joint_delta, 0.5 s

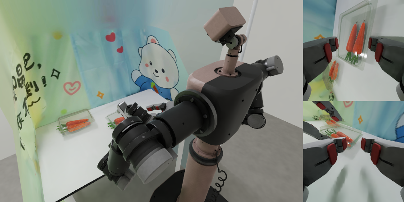R joints -127 114 67 -106 17 15 -63, 468 15 94, 84 40 -37, 46 -88 12, 53. L joints -106 -83 164 -122 20 93 14, 521 154 79, 67 -25 -70, -74 -14 -66, 106. Camera -238 556 795, 63 -53 -56, -64 -77 0

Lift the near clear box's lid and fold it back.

R500500500500500500500498 L528425461513548525583499
